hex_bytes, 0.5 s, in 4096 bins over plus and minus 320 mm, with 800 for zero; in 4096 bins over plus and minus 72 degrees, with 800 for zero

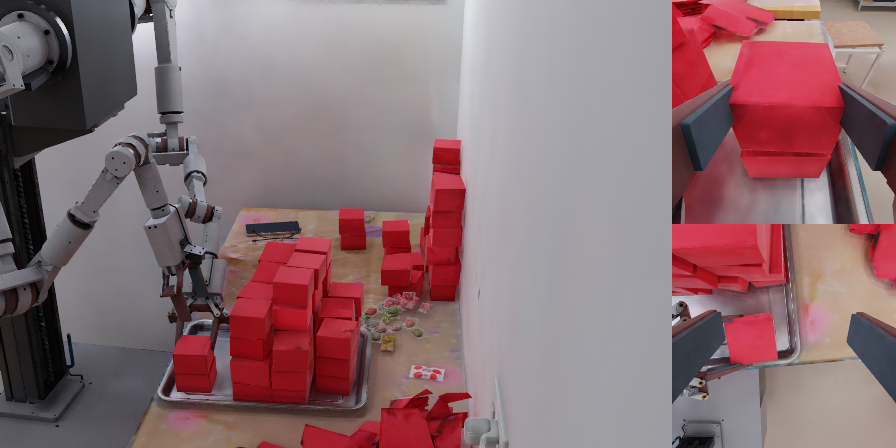R -255 782 1360, 25 97 -4, -21 2 -98, 78. L -274 903 1432, -4 47 -88, -100 0 4, 59. Camera 990, 0 41 91, 100 0 0

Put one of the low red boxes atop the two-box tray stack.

8008008008008008000007FF7F17FA7FC80380A000
